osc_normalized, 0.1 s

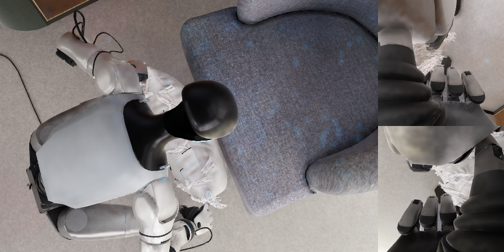R 72 -154 369, -20 46 -87, -97 6 25, 84, tips -18 -50 141, -18 -158 133, 4 -85 87, 19 -87 83, 34 -91 75. L 38 247 374, -14 -38 -91, 94 24 -25, 84, tips -24 56 135, -23 162 131, 0 94 84, 15 96 80, 30 99 73. Camera 46 -197 1622, 7 22 -97, 95 -31 0

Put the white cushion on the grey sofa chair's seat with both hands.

[-0.002, -0.013, 0.057, -0.033, -0.085, 0.024, -1.00, 0.000, 0.000, 0.000, 0.000, 0.000, 0.000, 0.000, 0.000, 0.000, 0.000, 0.000, 0.000, 0.000, 0.000, 0.000, 0.004, 0.016, 0.062, 0.030, -0.105, -0.033, -1.00, 0.000, 0.000, 0.000, 0.000, 0.000, 0.000, 0.000, 0.000, 0.000, 0.000, 0.000, 0.000, 0.000, 0.000, 0.000]
